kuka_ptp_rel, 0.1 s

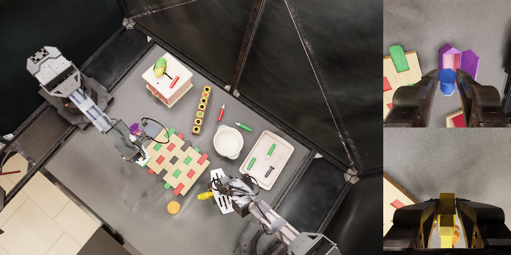R joints -13 -7 48 15 45 103, 22 -194 68, -17 13 -98, -61 -80 0, 21. L joints -8 13 16 6 83 -92, -26 160 91, 13 35 -93, 11 92 37, 24. Camera -63 -174 1107, 22 18 -96, 61 -79 -1

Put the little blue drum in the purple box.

R: PTP_REL {A1 0.39, A2 -1.10, A3 1.59, A4 0.07, A5 -2.13, A6 6.72}
R: GRIP(0.0)
L: PTP_REL {A1 1.85, A2 -0.74, A3 2.19, A4 -1.17, A5 -1.84, A6 5.79}
L: GRIP(0.0)
